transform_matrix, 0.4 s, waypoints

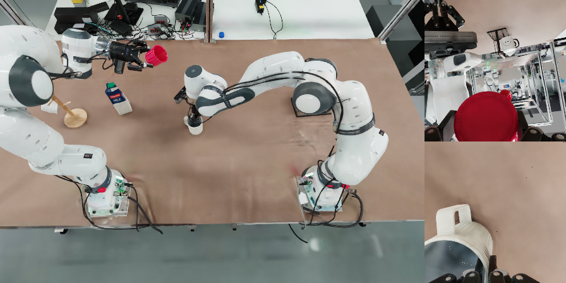R 336 75 83, -1 -2 -100, 83 -55 0, 5. L 466 265 373, -8 -98 -20, 98 -11 15, 66. Camera -280 28 1127, 41 -2 -91, -2 -100 1
right matrix: 0.551 0.834 -0.009 0.336 0.834 -0.551 -0.016 0.075 -0.018 0.001 -1.000 0.083; gripper: 0.005
left matrix: 0.165 0.983 -0.080 0.466 0.188 -0.111 -0.976 0.265 -0.968 0.146 -0.203 0.373; gripper: 0.066

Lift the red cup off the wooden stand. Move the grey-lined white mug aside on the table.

right matrix: 0.558 0.830 0.002 0.336 0.830 -0.558 -0.007 0.081 -0.005 0.006 -1.000 0.083; gripper: 0.000
left matrix: -0.003 1.000 0.016 0.466 0.087 0.016 -0.996 0.235 -0.996 -0.002 -0.087 0.381; gripper: 0.026
